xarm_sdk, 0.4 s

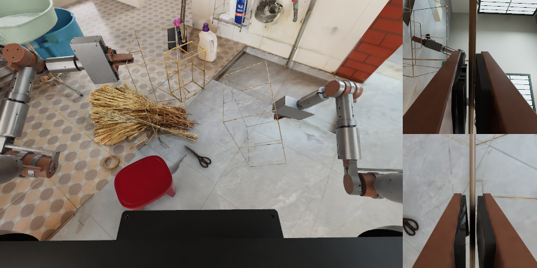R 691 -374 308, 34 24 -91, -10 -95 -29, 5. L 700 237 609, 15 -99 1, 2 1 100, 5. Base. Camera 155 -2 955, 56 -1 -83, -1 -100 0
right.set_servo_cartesian([690.8, -374.2, 308.3, -162.6, -17.6, -11.5])
right.set_gripper_position(65)
left.set_servo_cartesian([699.8, 237.3, 608.7, 89.6, 1.4, 8.5])
left.set_gripper_position(61)
base.move(0.0, 0.0, 0.0)

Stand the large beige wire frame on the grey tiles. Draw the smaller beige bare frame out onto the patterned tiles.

right.set_servo_cartesian([669.7, -385.8, 322.4, -181.7, -18.2, -5.2])
right.set_gripper_position(0)
left.set_servo_cartesian([730.1, 352.0, 612.9, 88.2, 0.8, 17.4])
left.set_gripper_position(0)
